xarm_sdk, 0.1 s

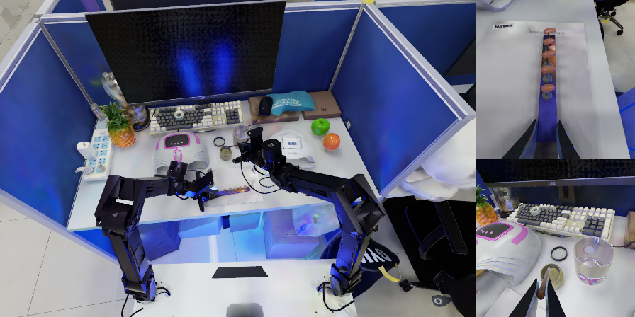R 460 -5 162, 77 56 -30, 54 -83 -17, 6. L 334 92 16, 12 -79 -59, -99 -16 1, 18. Camera -103 26 886, 57 -2 -82, -3 -100 0
right.set_servo_cartesian([459.8, -5.0, 161.9, -150.7, -70.1, 5.3])
right.set_gripper_position(57)
left.set_servo_cartesian([333.6, 92.4, 15.5, 179.5, -53.5, -80.6])
left.set_gripper_position(171)

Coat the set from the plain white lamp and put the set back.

right.set_servo_cartesian([459.7, -4.9, 147.1, -150.5, -70.5, 5.1])
right.set_gripper_position(0)
left.set_servo_cartesian([333.9, 93.0, 12.8, 179.6, -53.1, -80.7])
left.set_gripper_position(0)
